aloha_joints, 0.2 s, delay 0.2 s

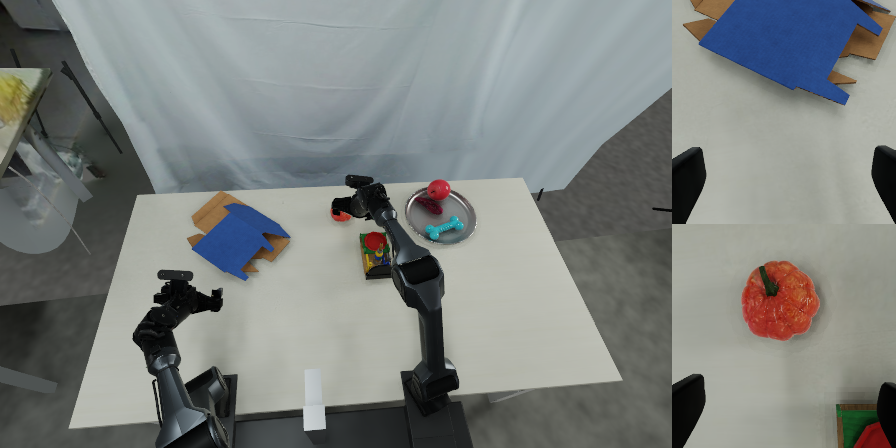R joints -9 126 -109 2 54 21, 512 -108 133, 39 15 -91, -3 -98 -18, 99. L joints 27 51 -31 -35 46 56, 231 312 176, 67 -8 -74, -11 -99 0, 96. Camera -149 -11 1054, 56 -4 -83, -3 -100 3
[0.467, 0.888, -0.538, -0.613, 0.802, 0.982, 0.97, -0.157, 2.202, -1.909, 0.031, 0.948, 0.359, 0.99]

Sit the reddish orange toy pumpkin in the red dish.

[0.467, 0.888, -0.538, -0.613, 0.802, 0.982, 0.97, -0.138, 2.377, -2.048, -0.003, 0.817, 0.031, 1.00]
